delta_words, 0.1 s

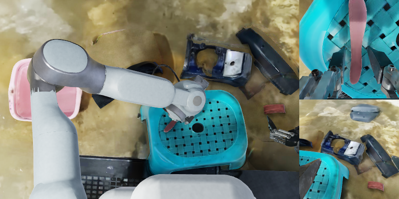R 387 1055 192, -20 58 79, 96 -3 26, 101. L 95 1250 208, -1 100 0, 78 1 -62, 32. Camera 1444, 0 98 21, 100 0 0

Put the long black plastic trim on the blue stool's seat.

L left 3 up 22 away 1 open 2
